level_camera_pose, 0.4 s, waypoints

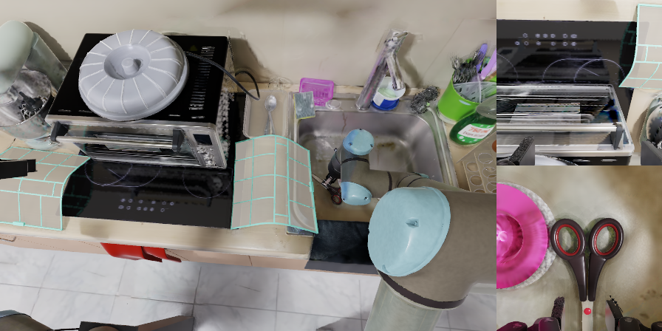R 260 989 387, -4 100 3, -69 0 -73, 37. L -467 465 226, 2 88 48, -100 -2 8, 87. Camera 1038, -4 91 42, 100 4 0
R565747347496600503431500427037 L383616306502588548400498508087

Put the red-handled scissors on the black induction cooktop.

R565755346496600503432499427037
